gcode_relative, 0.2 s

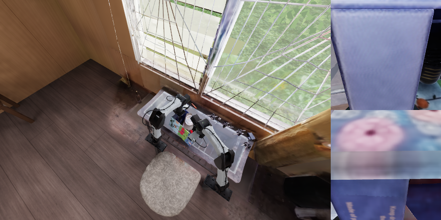R 233 23 161, 20 -7 -98, 21 98 -3, 30. L 287 263 161, 1 1 -100, -23 -97 -1, 32. Camera -238 33 1156, 43 30 -85, 58 -81 0

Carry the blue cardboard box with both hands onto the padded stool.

T1 G91 G1 X-1.3 Y-1.6 Z1.4 A0.1 B0.4 C-0.1 S0.0
T2 G91 G1 X-0.4 Y-3.4 Z0.5 A-0.1 B-0.3 C0.4 S0.0
